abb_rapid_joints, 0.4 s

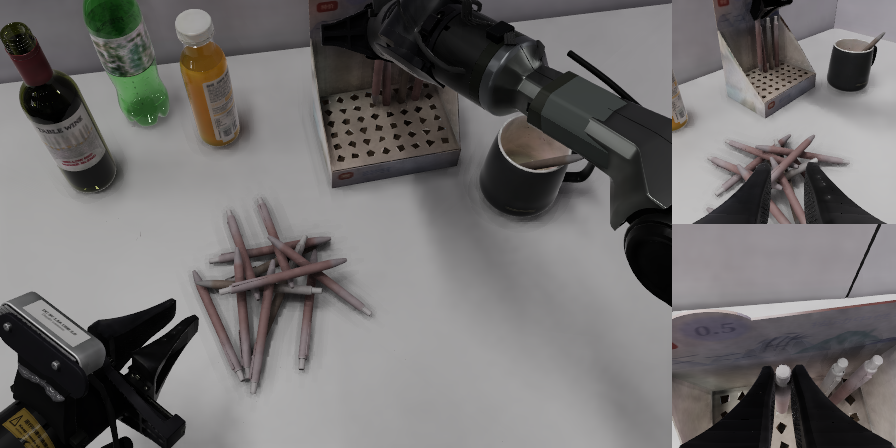R joints 31 129 -109 -36 41 53, 549 -87 167, 72 -1 -69, -4 -100 -3, 9. L joints -13 67 -8 47 -44 -25, 238 144 170, 68 -66 -32, -70 -72 0, 18. Camera 13 38 697, 49 -7 -87, -13 -99 0
T_ROB_R: MoveAbsJ [30.8,128.6,-108.8,-36.3,40.7,52.9], vmax, fine, tool0;
T_ROB_R: g_MoveTo 8.6;
T_ROB_L: MoveAbsJ [-12.5,67.3,-7.8,46.6,-44.1,-25.0], vmax, fine, tool0;
T_ROB_L: g_MoveTo 17.9;

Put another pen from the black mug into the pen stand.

T_ROB_R: MoveAbsJ [30.9,129.0,-106.9,-38.3,38.3,55.4], vmax, fine, tool0;
T_ROB_R: g_MoveTo 0.0;
T_ROB_L: g_MoveTo 17.4;
